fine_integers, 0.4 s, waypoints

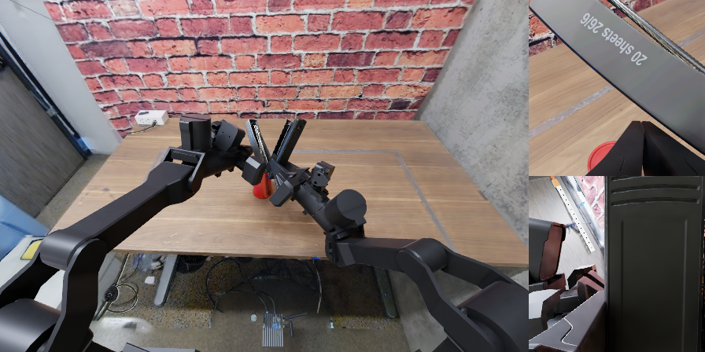R 403 -4 274, 67 67 32, 72 -49 -49, 31. L 471 65 257, 74 -57 -35, -64 -77 -9, 0. Camera 17 12 637, 69 3 -73, 3 -100 -1
40310,-377,27367,-13960,-1686,-15540,3106,47136,6491,25690,21820,-8682,15688,0

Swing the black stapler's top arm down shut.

40317,-387,27368,-13961,-1683,-15543,0,47668,5097,27925,21593,-8759,15630,0
